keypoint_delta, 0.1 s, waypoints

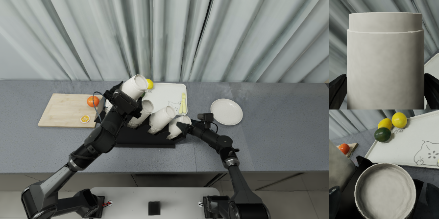R 121 723 412, -63 38 68, 75 51 41, 91. L -115 496 412, 24 14 96, 74 62 -27, 80. Camera 883, 2 83 56, 100 -3 0

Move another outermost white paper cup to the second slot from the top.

R513486495497497498503502502 L500500500495497501505503498
